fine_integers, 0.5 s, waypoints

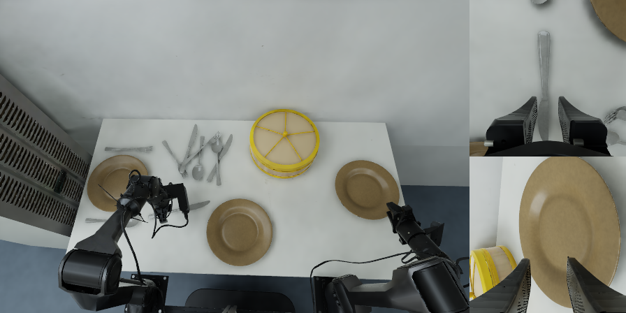R 247 -488 102, 81 10 -57, -54 -23 -81, 28. L 265 250 75, 4 -3 -100, 97 26 4, 26. Camera 12 -1 990, 43 2 -90, 1 -100 -2
24707,-48845,10186,-18616,13995,-8770,2763,26470,25024,7452,18846,24486,67,2620

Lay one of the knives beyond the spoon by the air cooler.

24706,-48829,10162,-18623,13988,-8755,2830,26948,25315,5338,20473,26953,3504,2649
